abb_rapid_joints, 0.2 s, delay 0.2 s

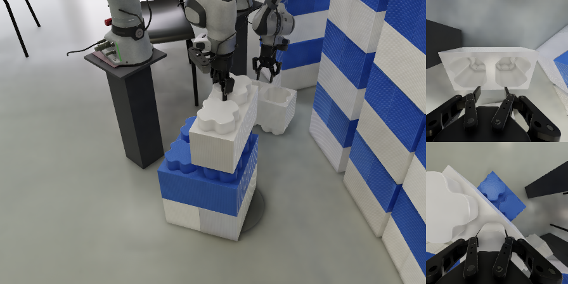R joints 24 17 -14 -150 14 165 107, 412 -255 545, -3 -2 -100, -93 36 2, 55. L joints -2 67 -2 -132 -150 150 45, 224 245 273, 11 -28 -95, 97 25 3, 63. Camera 1208 -1091 1353, -53 52 -67, 72 69 -4
T_ROB_R: MoveAbsJ [24.2,17.0,-14.0,-150.3,14.4,164.9,107.2], vmax, fine, tool0;
T_ROB_R: g_MoveTo 54.6;
T_ROB_L: MoveAbsJ [-2.4,67.2,-1.8,-132.4,-149.9,149.7,44.6], vmax, fine, tool0;
T_ROB_L: g_MoveTo 63.4;

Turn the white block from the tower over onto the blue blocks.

T_ROB_R: MoveAbsJ [23.3,19.7,-12.5,-148.9,15.5,167.9,106.5], vmax, fine, tool0;
T_ROB_R: g_MoveTo 14.5;
T_ROB_L: MoveAbsJ [-3.5,70.1,-2.1,-128.9,-150.0,152.8,42.4], vmax, fine, tool0;
T_ROB_L: g_MoveTo 64.3;
